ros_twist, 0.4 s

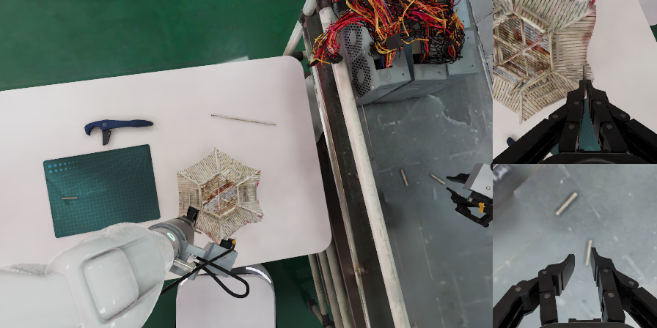R 450 -478 268, 21 10 -97, 89 -44 14, 19. L 354 81 184, -4 -5 -100, -90 43 2, 3. Camera 452 1 865, 7 -7 -100, -1 -100 7

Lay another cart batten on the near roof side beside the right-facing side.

right_twist: {linear: {x: 0.009, y: -0.042, z: -0.075}, angular: {x: 0.02, y: -0.03, z: -0.17}}
right_gripper: {position: 0.020}
left_twist: {linear: {x: 0.005, y: -0.043, z: -0.050}, angular: {x: -0.03, y: -0.04, z: -0.03}}
left_gripper: {position: 0.000}
